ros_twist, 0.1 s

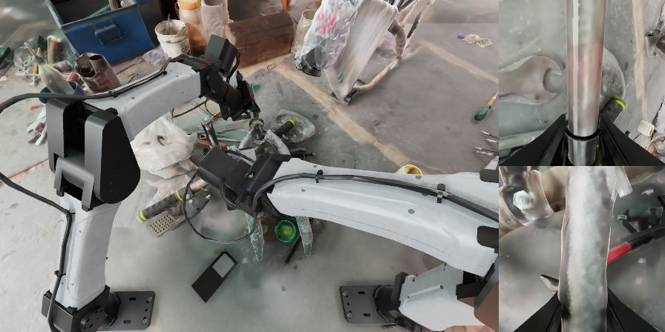R 255 1 57, 40 6 -91, 18 -98 2, 28. L 496 -22 92, 25 -60 -76, 11 -76 64, 31. Camera 56 0 551, 48 -2 -88, -2 -100 1

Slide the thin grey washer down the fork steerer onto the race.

right_twist: {linear: {x: 0.000, y: 0.000, z: 0.000}, angular: {x: 0.00, y: 0.00, z: 0.00}}
right_gripper: {position: 0.019}
left_twist: {linear: {x: -0.032, y: -0.005, z: -0.002}, angular: {x: 0.13, y: 0.01, z: -0.03}}
left_gripper: {position: 0.021}
